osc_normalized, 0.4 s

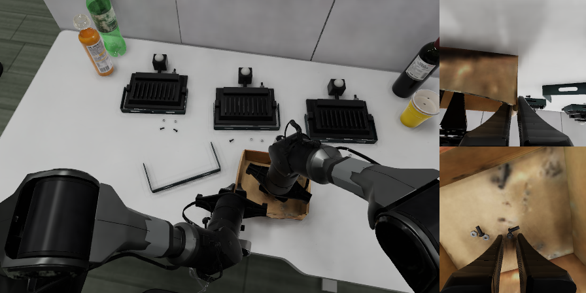R 262 -107 17, 1 0 -100, -34 -94 0, 14. L 240 -20 50, 73 -4 -68, -2 100 -8, 6. Camera 13 -28 705, 45 9 -89, 19 -98 0

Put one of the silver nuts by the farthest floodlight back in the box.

[0.000, 0.001, -0.030, 0.000, 0.003, 0.011, 0.83, 0.000, 0.000, 0.000, 0.000, 0.000, 0.000, 0.93]
